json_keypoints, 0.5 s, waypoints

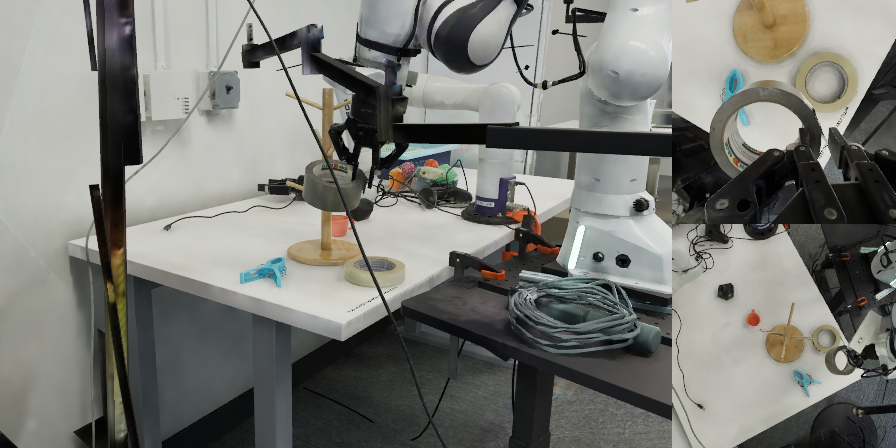R 297 284 206, 31 -14 -94, -77 -62 -16, 24. Camera -438 1035 391, 71 -66 -25, -68 -73 1
{"arm": {"points": [260.1, 301.1, 318.4, 314.0, 297.5, 209.1, 280.2, 270.5, 202.1]}}

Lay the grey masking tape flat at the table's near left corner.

{"arm": {"points": [269.9, 301.7, 223.2, 282.2, 303.7, 103.4, 266.9, 290.8, 103.3]}}
